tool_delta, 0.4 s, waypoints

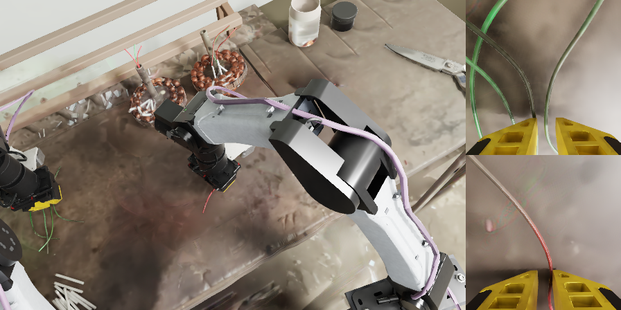R -103 706 313, 0 100 -1, 75 0 -67, 11. L -478 700 278, 1 100 -1, 91 0 41, 13. Camera 714, -9 88 47, 99 10 0

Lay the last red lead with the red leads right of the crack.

R501503504499500500489 L499499432500501500501
